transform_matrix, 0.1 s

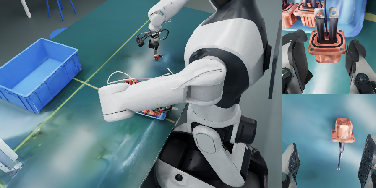R 447 -328 98, 1 1 -100, 69 -72 0, 66. L 193 109 91, 26 -17 -95, -95 -20 -22, 38. Camera -48 752 980, 32 -58 -75, -88 -48 0
right matrix: 0.722 0.692 0.014 0.447 0.691 -0.722 0.015 -0.328 0.020 -0.001 -1.000 0.098; gripper: 0.066
left matrix: 0.152 -0.955 0.256 0.193 -0.965 -0.200 -0.170 0.109 0.213 -0.221 -0.952 0.091; gripper: 0.038

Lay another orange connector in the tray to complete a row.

right matrix: 0.740 0.672 0.007 0.453 0.672 -0.740 0.011 -0.337 0.013 -0.003 -1.000 0.098; gripper: 0.068
left matrix: 0.141 -0.957 0.254 0.187 -0.966 -0.189 -0.174 0.102 0.215 -0.221 -0.951 0.091; gripper: 0.025
